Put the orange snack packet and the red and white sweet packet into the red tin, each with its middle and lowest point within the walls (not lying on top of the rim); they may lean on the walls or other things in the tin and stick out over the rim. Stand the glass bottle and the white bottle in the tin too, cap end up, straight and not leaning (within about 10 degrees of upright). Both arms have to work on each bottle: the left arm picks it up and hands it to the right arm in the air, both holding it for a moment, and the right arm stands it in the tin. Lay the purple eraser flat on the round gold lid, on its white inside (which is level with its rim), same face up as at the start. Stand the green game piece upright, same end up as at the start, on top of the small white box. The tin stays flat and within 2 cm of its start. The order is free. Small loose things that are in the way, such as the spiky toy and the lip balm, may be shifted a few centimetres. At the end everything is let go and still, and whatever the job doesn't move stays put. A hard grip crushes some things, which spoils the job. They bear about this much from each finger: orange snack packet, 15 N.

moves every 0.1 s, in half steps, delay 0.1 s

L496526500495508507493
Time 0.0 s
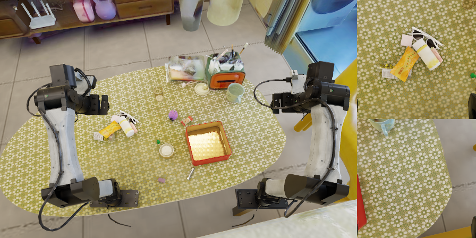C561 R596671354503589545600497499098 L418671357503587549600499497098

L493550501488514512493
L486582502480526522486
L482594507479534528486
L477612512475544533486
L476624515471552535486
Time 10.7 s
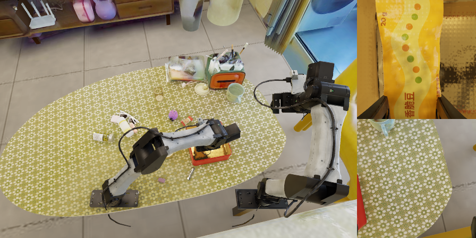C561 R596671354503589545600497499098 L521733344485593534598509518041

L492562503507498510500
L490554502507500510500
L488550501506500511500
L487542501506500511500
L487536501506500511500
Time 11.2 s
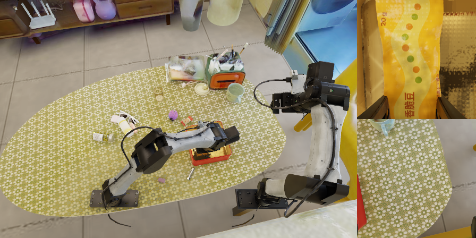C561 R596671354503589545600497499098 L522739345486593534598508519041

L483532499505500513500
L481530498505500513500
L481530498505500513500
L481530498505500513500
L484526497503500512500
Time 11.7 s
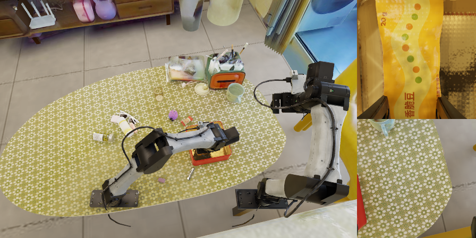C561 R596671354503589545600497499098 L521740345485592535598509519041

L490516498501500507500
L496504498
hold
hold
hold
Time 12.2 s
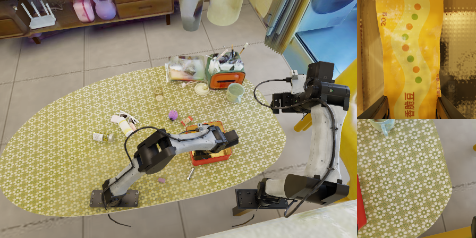C561 R596671354503589545600497499098 L520743345481591536597513519041

hold
L500498500500500500513
L500498500500500500513
L500498500500500500508
hold
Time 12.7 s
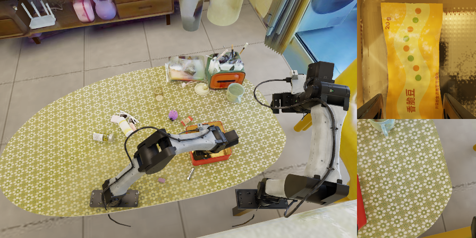C561 R596671354503589545600497499098 L520743345481591536597513519054

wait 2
L498468499
L498438499
L493400510496508500500
L492370523491518500500
L477390547478542501500
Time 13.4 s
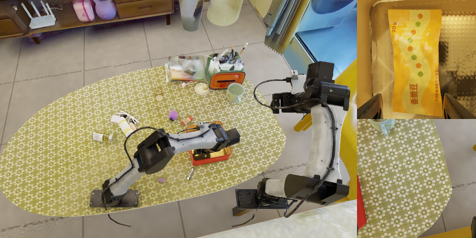C561 R596671354503589545600497499098 L520737345480591536597514517054

L461422568468560503500
L447458581463576505500
L454478585462590501500
L470480578466600492500
L483474578472606483500
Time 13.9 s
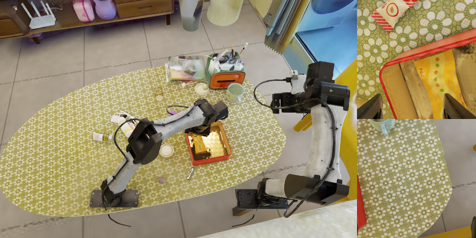C561 R596671354503589545600497499098 L511729360485596523597519482054

L493470580483606475500
L498466584490606469500
L504476576496596470500
L509480569502588470500
L517498551505568474500
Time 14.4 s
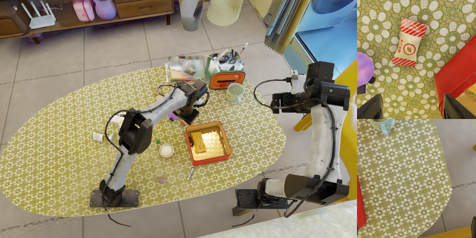C561 R596671354503589545600497499098 L503729375501599512574507433054

L522514538506552476500
L524514524504534480500
L522510514503522484500
L522500514502514486500
L519496513502508486500
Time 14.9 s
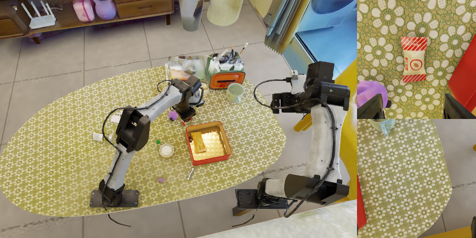C561 R596671354503589545600497499098 L504730379510599511556503417054

L517498512501506487500
L515498511501504487500
L511498509502502490500
L506500507501502494500
L504498502
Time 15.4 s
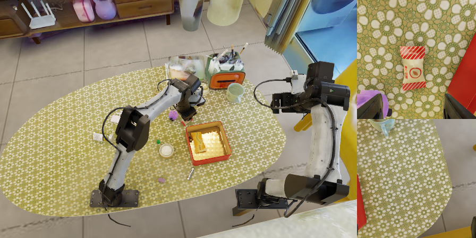C561 R596671354503589545600497499098 L505731381515598511554501416054

L502496501
hold
hold
hold
L501516503500498500493
L505534504500496500493
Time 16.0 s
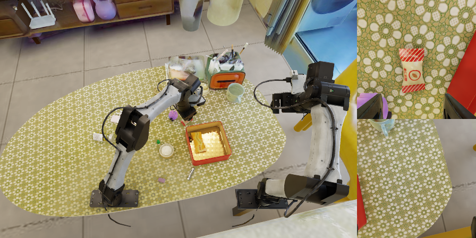C561 R596671354503589545600497499098 L506731381517598511554500416053

L504548506500496500487
L506556507500494500491
L508558508500494500495
L508558508497494501500
L506554507497494501500
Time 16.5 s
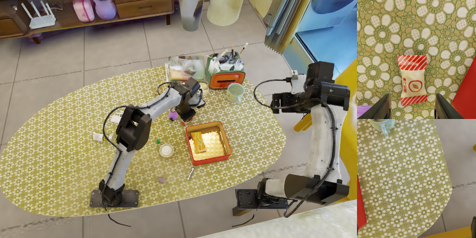C561 R596671354503589545600497499098 L507738382517598512554501416039

L507548505497494501500
L503540503500494500500
L504536502500494500500
L502530501
L502522501
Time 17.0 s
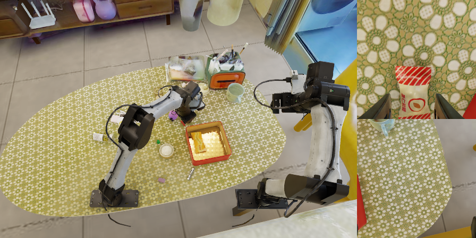C561 R596671354503589545600497499098 L507743382518598512555500417039

L502518501
L499520497497496503500
L500520496497496503500
L498520495497496503500
L499516497
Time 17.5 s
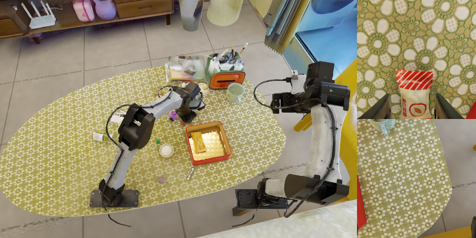C561 R596671354503589545600497499098 L508744383518598513556501417039

L499510497
L501504498
hold
hold
hold
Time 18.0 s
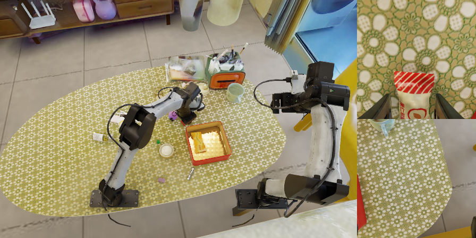C561 R596671354503589545600497499098 L507745383517598512557500418039

L499498502499500502495
L497498501499500502495
L499498502499500502494
L500494500500500500494
L501492503500500500494
L501494503501500498494
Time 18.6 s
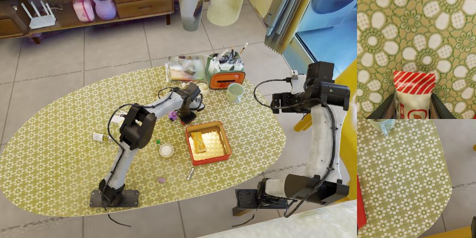C561 R596671354503589545600497499098 L507746382516598511557500418029

L502494501501500498494
L500498500500500500494
L500498500500500500494
L500498500500500500494
L500500500500500500494
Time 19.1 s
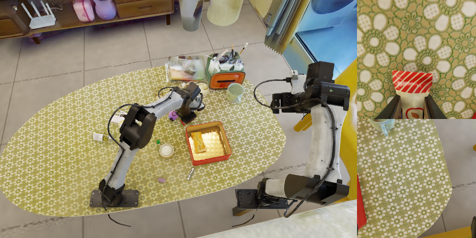C561 R596671354503589545600497499098 L507745383516598511557500418019

L500498500500500500494
L500500500500500500495
L501500498500500500495
L497470497500500500507
L492440492
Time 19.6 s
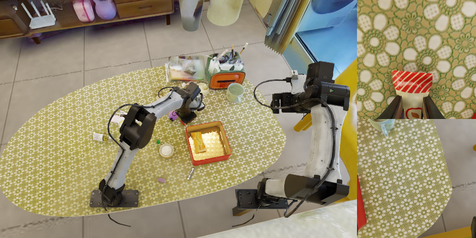C561 R596671354503589545600497499098 L507745383516598511557500418019

L493394490
L497356492503498497500
L516358468501470498500
L532378438496444498500
L546428407490420502500
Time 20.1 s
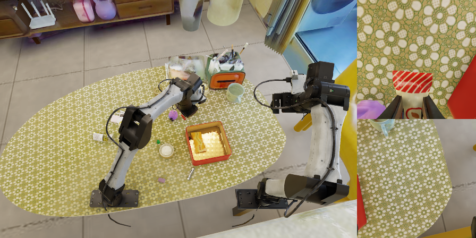C561 R596671354503589545600497499098 L509729383516598513563500422018

L551466394487408505500
L551482400489398504500
L546484415497392503500
L543492427501392503500
L540504430501394503500
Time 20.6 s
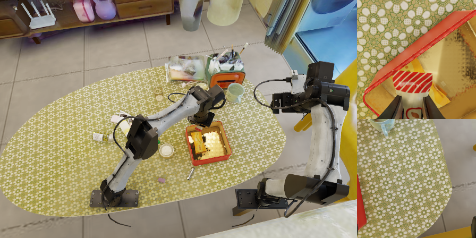C561 R596671354503589545600497499098 L522722362509599514593497462018

L533520440502406505500
L524528450504416506500
L509546469504436506500
L501562483505452504500
L493570497505470504500
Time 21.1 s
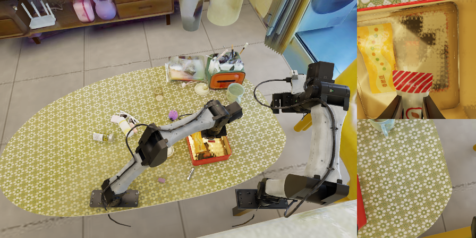C561 R596671354503589545600497499098 L530726350501599517600498509019

L496568505505482502500
L501554512507490499500
L503546512507494499500
L501542512506496501500
L499540508
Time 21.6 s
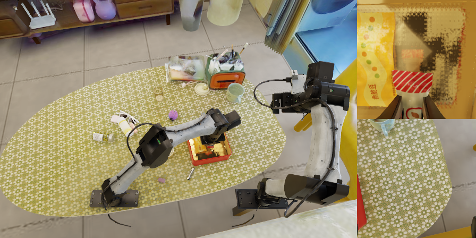C561 R596671354503589545600497499098 L530737349498598517598498518019

L495540507
L491542505
L491534505
L491526505
L490520502
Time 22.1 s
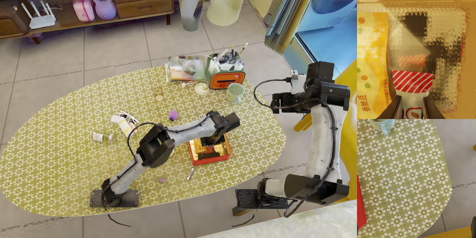C561 R596671354503589545600497499098 L531741349499598518598497519019

L488516501
L488516501502500505500
L486516502501500507500
L488514501
L493508501
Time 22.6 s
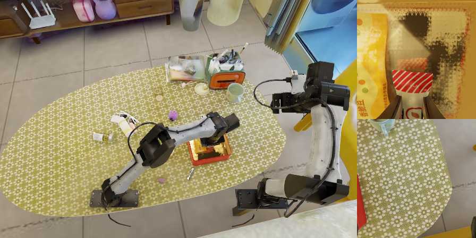C561 R596671354503589545600497499098 L530742350499598519598498519019

L496506500
L496504498
hold
hold
hold
L498500499500500500518
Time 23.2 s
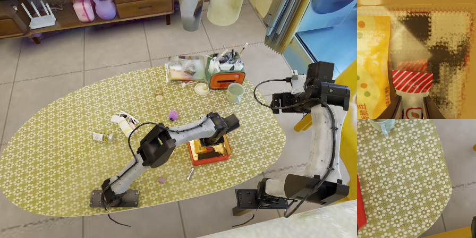C561 R596671354503589545600497499098 L530743350497598519598499519019

L498500499500500500518
L500500500500500500511
hold
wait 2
L500468500
L500438500
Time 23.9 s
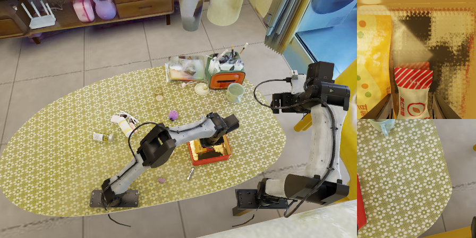C561 R596671354503589545600497499098 L529743350497598519598499519036

L482402501501496498500
L464378502499490497500
L416400502498480499500
L380414508497470497500
L348438513496460494500
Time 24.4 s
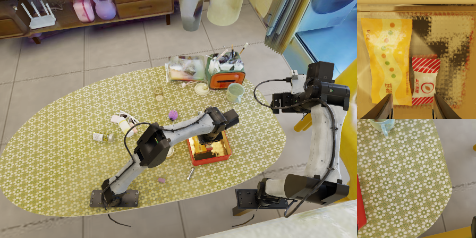C561 R596671354503589545600497499098 L523733349494598517597502523036

L345458519497456492500
L354472519499456488500
L361478517499456487500
L364478516501456483500
L364478516501458483500
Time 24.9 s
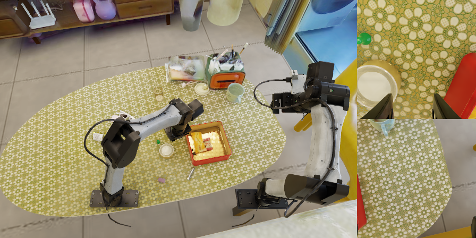C561 R596671354503589545600497499098 L487729352486598510587507550036

L362478515501458483500
L362480515503460484500
L361484513502462486500
L361486513502464486500
L361488513502466486500
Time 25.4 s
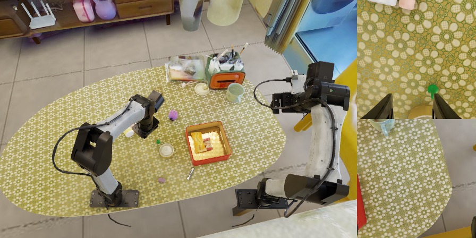C561 R596671354503589545600497499098 L454728354488599505566505575036

L359488512502468486500
L359488512504470486500
L360488515506472487500
L367488513505474489500
L374490514505476489500
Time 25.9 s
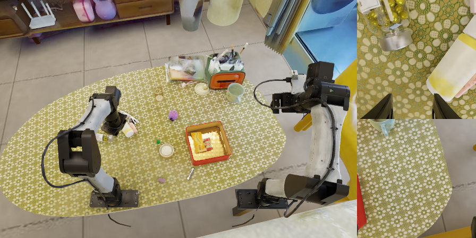C561 R596671354503589545600497499098 L421728355492600500540504592036

L391490519507480490500
L405490521507484490500
L432488520508490492500
L450486519508492492500
L476486515507498494500
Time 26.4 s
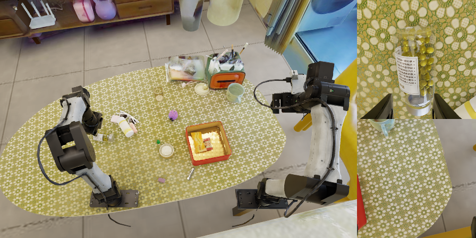C561 R596671354503589545600497499098 L398729357495600499522502597036

L491486511507500494500
L502486510506502496500
L503486508506502496500
L503486508506502496500
L502486510506502496500
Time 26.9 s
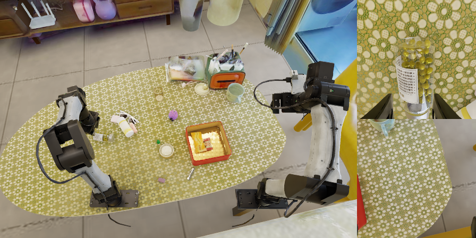C561 R596671354503589545600497499098 L397729357496600499522502598036

L501486507506500496500
L499488506
L500492500
L500494500
L500494500
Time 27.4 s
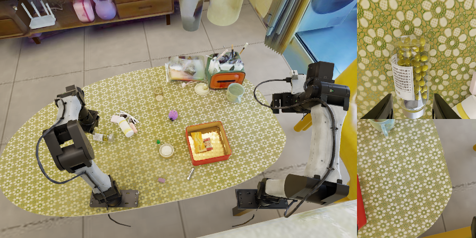C561 R596671354503589545600497499098 L397728358498600501522499597036

L500494500
L499494502
L499496502
hold
hold
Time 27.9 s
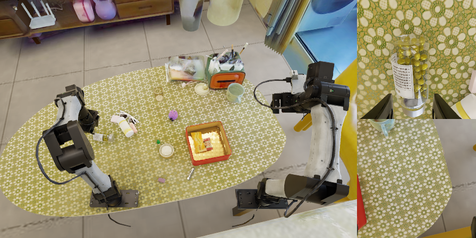C561 R596671354503589545600497499098 L397727358498600502522499597036

hold
hold
L498520499499500502530
L498540499499498502530
L499556497497496501515
L501568494
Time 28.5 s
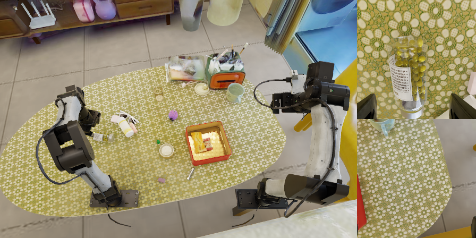C561 R596671354503589545600497499098 L397729358498600503522498597065

L499568497
L496568498496496500500
L496564498496494500500
L497560497496494498500
L498554495496494498500
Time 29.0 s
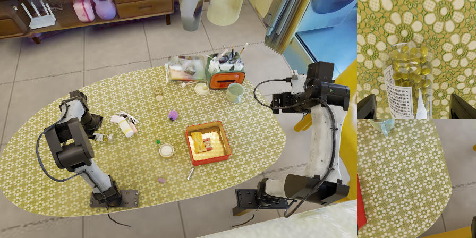C561 R596671354503589545600497499098 L397736358498600503521498598065

L499550493494496499500
L501542494494496499500
L501536492494496499500
L502530490495496498500
L503530488492498499500
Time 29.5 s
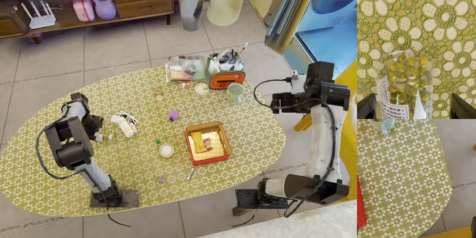C561 R596671354503589545600497499098 L396740359497600504520497598065

L504528486492498499500
L504528486492498499500
L503524488492498499500
L501516492
L499506497
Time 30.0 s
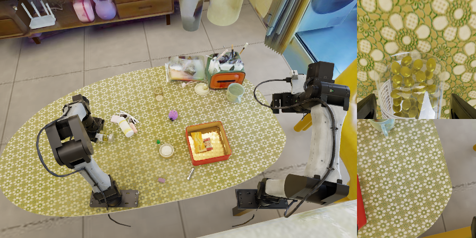C561 R596671354503589545600497499098 L397743357499600501520499598065

hold
hold
hold
hold
R500500500500500500493 L502500501500500500493
R500500500500500500493 L502500501500500500493
